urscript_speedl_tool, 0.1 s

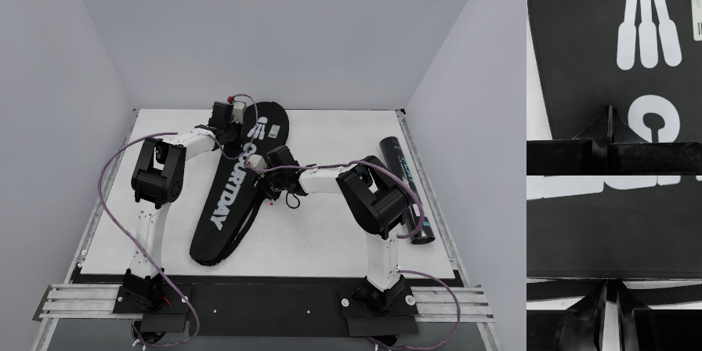R -11 837 506, -64 71 30, 40 -4 92, 7. L -97 807 723, 32 64 69, 93 -7 -37, 0. Camera 854, -1 82 57, 100 1 0

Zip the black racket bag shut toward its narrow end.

speedl(in_tool([0.008, -0.095, -0.002, 0.00, 0.00, 0.00]), a=5) # right
rq_move(255) # right
speedl(in_tool([0.000, 0.000, 0.000, 0.00, 0.00, 0.00]), a=5) # left
rq_move(255) # left
